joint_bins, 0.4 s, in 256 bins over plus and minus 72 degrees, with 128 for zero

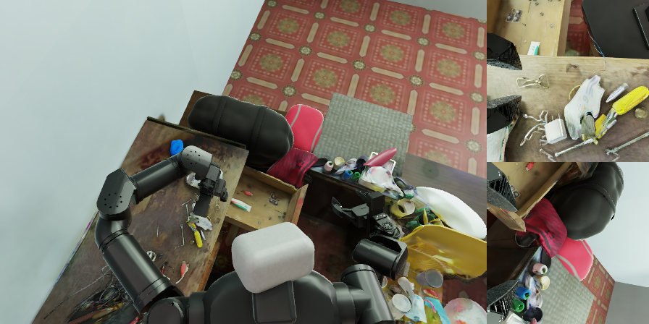R joints 19 -6 -28 -152 18 69 59, 374 -346 120, 79 19 -59, 24 -97 1, 92. L joints 83 140 70 -92 -26 -52 -58, 409 146 52, 0 0 -100, 34 94 0, 35. Camera 31 53 1198, 42 -2 -91, -6 -100 -1

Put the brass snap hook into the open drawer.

128 128 128 128 128 128 128 255 135 131 127 133 119 130 135 98
